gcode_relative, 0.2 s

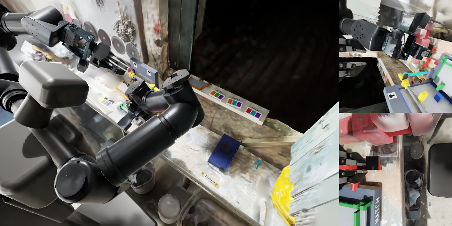R 372 -4 47, 18 -1 -98, 0 100 -1, 8. L 351 77 369, 40 -74 -54, 88 47 0, 20. Camera 12 -461 824, 48 41 -77, 65 -76 0

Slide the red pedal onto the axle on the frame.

T1 G91 G1 X-0.8 Y2.0 Z-0.9 A0.1 B0.2 C-0.1 S0.0
T2 G91 G1 X0.0 Y0.0 Z0.0 A0.0 B0.0 C0.0 S20.6
